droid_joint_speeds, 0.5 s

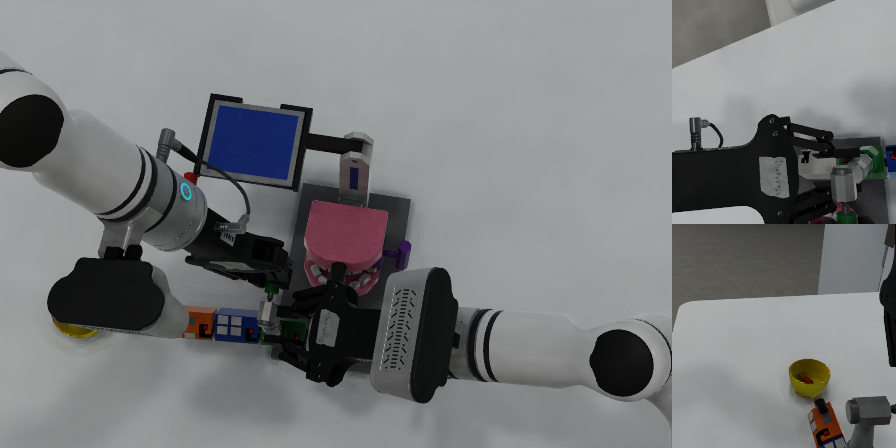R joints 23 109 -120 -81 81 45 -70, 309 69 119, 18 82 -54, 98 -18 6, 16. L joints -57 -76 132 77 -101 -67 152, 340 78 172, -4 -46 -89, 15 87 -46, 11. Camera 91 13 1029, 33 1 -94, 3 -100 0

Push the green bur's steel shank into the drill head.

[0.03, -0.03, -0.04, 0.01, 0.05, -0.04, 0.00, 1.00, 0.05, 0.03, 0.01, 0.12, 0.03, 0.03, -0.06, 1.00]
